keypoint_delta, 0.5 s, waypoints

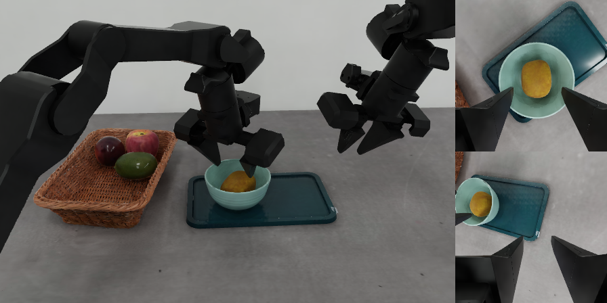R 211 326 622, -31 92 23, 93 23 30, 37. L 10 369 634, 17 95 26, 83 1 -56, 66. Camera 458, 0 47 88, 100 0 0

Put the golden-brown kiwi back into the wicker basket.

R500500500496499499504501501 L510549513476499515525500481
